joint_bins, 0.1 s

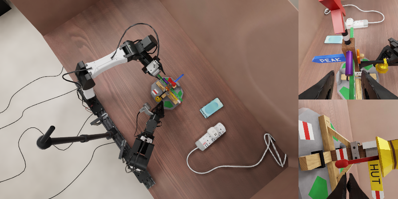R joints 34 103 19 71 3 -72, 341 -36 97, 84 49 -23, 34 -16 93, 0. L joints -8 103 99 -56 54 68, 401 70 285, 21 -84 -51, -97 -12 -20, 35. Camera 181 -132 1406, 8 12 -99, 81 -58 0

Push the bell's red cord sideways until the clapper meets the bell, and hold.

128 128 128 128 128 128 0 128 128 128 128 128 128 94
